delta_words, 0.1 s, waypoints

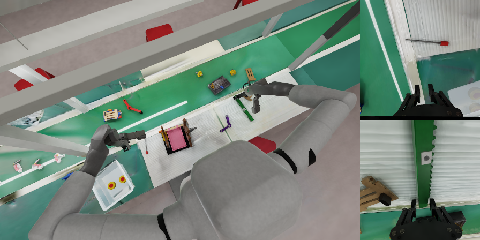R 396 997 471, -19 96 21, -87 -7 -49, 28. L -295 915 132, 5 100 2, 32 1 -95, 18. Camera 1014, 0 96 29, 100 0 0

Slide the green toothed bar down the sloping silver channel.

R away 1 tipright 1 open 1 L right 0 tipaway 0 close 1
